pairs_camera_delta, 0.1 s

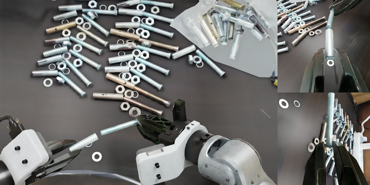R 6 48 690, -71 -27 65, -12 -87 -48, 10. L -101 86 663, 77 -28 57, 51 82 -27, 10. Camera 759, 0 -31 -95

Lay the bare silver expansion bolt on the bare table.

R: position x=+13 y=+7 z=+1 rotation rx=-9.1 ry=+0.1 rz=+8.0 grip=-10 | L: position x=+16 y=+5 z=+13 rotation rx=+0.0 ry=+0.3 rz=+0.0 grip=-10
